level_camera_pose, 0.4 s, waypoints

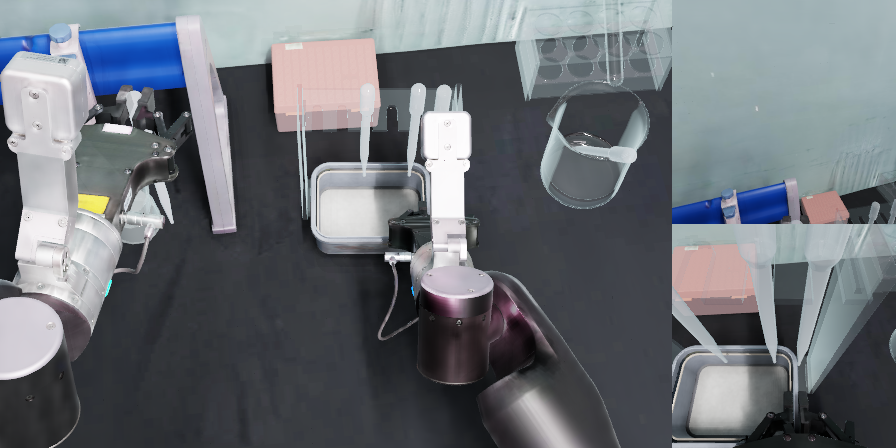R 95 1007 520, 0 66 75, 100 0 0, 5. L -150 702 453, 14 29 95, 99 0 -15, 8. Camera 1064, 0 89 45, 100 0 0
R524752380500566575600500500005 L462676363514529595599500485008

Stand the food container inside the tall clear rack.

R524752385500566575600500500000 L462676363514529595599500485005
